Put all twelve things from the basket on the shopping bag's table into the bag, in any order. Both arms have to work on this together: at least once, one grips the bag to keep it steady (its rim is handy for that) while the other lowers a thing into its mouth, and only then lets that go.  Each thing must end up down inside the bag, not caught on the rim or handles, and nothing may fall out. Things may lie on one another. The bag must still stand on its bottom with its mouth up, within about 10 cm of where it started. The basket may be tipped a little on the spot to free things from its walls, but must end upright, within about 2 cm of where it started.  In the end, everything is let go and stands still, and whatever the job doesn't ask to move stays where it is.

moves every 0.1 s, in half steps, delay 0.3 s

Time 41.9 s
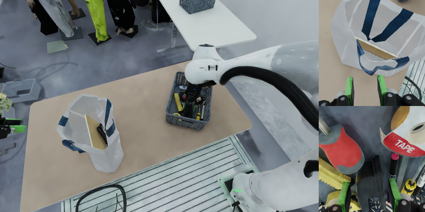C558 R540686359490594467596500473049e599563293 L387610300547580537577483438033e389564160

hold
R500500500500502500460
R500500500500502500460
R500500500500500500460
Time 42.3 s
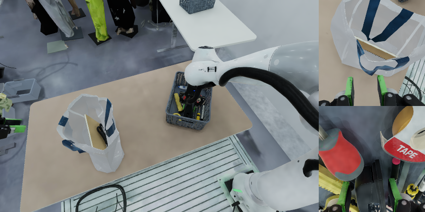C558 R540688358490594467596500473049e598563293 L387610300547580537577483438033e389564160

R498500499500500500461
R500500500500500500461
R500500500500500500461
hold
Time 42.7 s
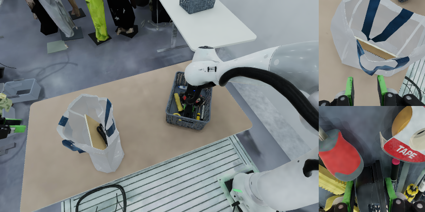C558 R540688358490594467596500473039e598563293 L387610300547580537577483438033e389564160

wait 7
R502468505
R503436510
R505398515
R507388516
R505388515
